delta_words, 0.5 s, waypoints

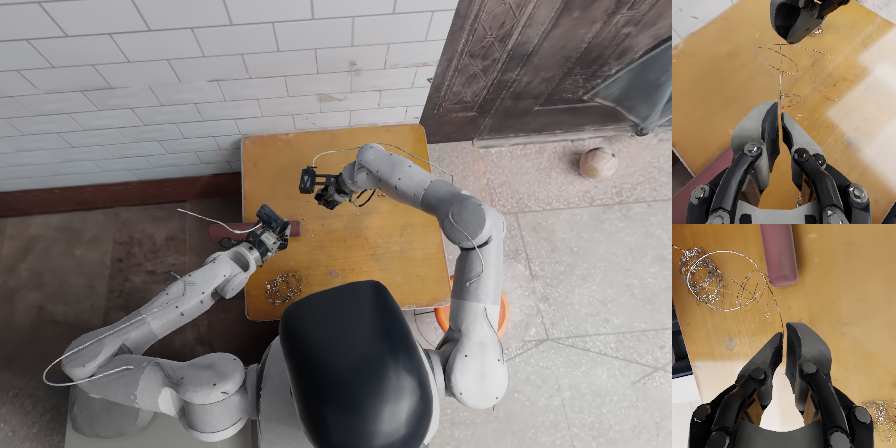R -58 1130 426, -56 82 -9, 10 18 98, 1. L -148 1097 344, 58 47 67, 75 0 -66, 1. Camera 1327, -1 95 30, 100 1 0

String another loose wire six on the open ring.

R right 5 down 56 near 6 tipaway 0 close 1 L right 0 tipaway 0 close 1
